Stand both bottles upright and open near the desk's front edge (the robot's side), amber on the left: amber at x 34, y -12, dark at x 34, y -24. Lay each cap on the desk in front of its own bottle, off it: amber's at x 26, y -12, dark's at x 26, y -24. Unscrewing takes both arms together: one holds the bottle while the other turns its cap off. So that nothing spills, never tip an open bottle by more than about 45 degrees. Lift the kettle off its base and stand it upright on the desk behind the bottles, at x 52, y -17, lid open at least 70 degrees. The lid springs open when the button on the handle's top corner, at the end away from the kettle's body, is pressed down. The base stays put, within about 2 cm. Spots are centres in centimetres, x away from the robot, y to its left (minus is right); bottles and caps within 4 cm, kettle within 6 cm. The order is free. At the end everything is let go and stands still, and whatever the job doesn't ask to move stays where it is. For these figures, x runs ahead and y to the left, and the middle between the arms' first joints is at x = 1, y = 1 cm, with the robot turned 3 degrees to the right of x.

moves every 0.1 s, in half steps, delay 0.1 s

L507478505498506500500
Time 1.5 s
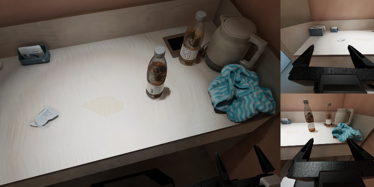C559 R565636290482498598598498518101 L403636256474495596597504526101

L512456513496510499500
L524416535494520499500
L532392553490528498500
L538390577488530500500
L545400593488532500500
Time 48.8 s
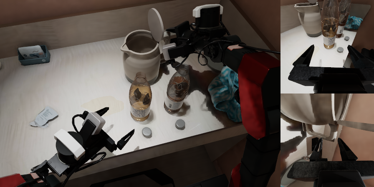C559 R525624385448552568469415542045 L487638313564524573575499434100

R556448485500500500540
R567434479504502501540
R568430475504502501522
R554446476502500500510
R540458484
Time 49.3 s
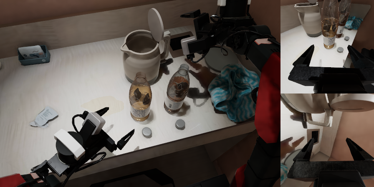C559 R539613380448552568469415542099 L487638313564524573575499434100

R520480492
R509492498
hold
hold
hold
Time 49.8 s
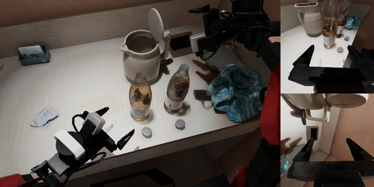C559 R541610379448552568469415541100 L487638313564524573575499434100

hold
hold
hold
hold
hold
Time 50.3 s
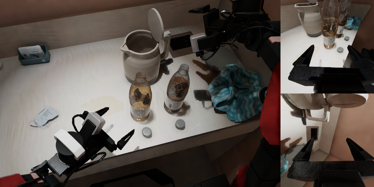C559 R541610379448552568469415541100 L487638313564524573575499434100

hold
hold
hold
hold
hold
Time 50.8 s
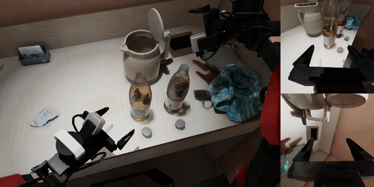C559 R541610379448552568469415541100 L487638313564524573575499434100

done
